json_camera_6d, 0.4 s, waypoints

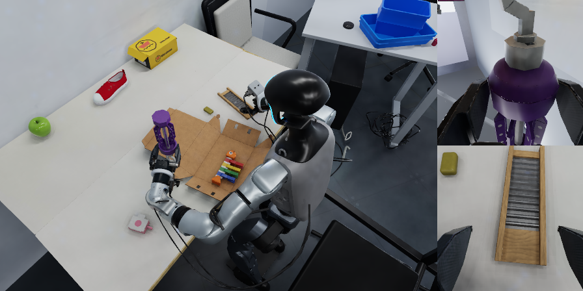R 122 -167 1235, -54 -6 84, 71 -57 42, 80. L -158 3 942, 9 -86 51, -100 -6 7, 57. Camera 958, 0 -59 -81
{"right": {"position": [0.122, -0.167, 1.235], "rotation": [-0.454, -0.821, -0.347, 0.708, -0.568, 0.419], "gripper": 0.080}, "left": {"position": [-0.158, 0.003, 0.942], "rotation": [0.029, 0.511, 0.859, -0.996, -0.062, 0.070], "gripper": 0.057}}

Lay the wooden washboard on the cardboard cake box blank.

{"right": {"position": [0.125, -0.173, 1.245], "rotation": [-0.415, -0.851, -0.321, 0.769, -0.517, 0.377], "gripper": 0.080}, "left": {"position": [-0.158, 0.003, 0.942], "rotation": [0.029, 0.511, 0.859, -0.996, -0.062, 0.071], "gripper": 0.040}}
